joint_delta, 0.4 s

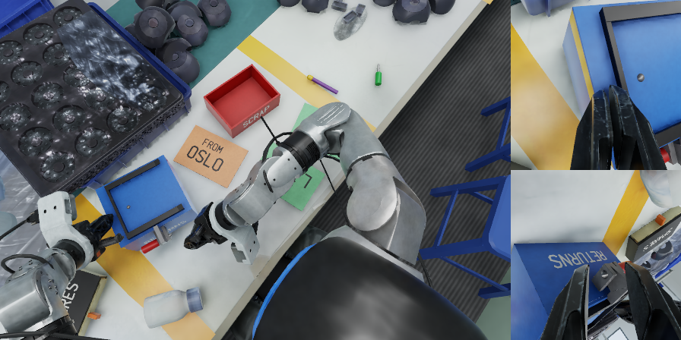R joints -49 -44 59 -34 -55 -8 54, 233 27 88, 38 59 -72, -17 80 57, 24. L joints -82 50 -59 30 -70 64 -32, 375 88 101, 25 -56 -79, -61 -73 32, 0. Camera 102 10 690, 18 -25 -95, -82 -57 0

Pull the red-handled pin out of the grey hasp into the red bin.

R246685657644536369596499 L511500496497497509509500
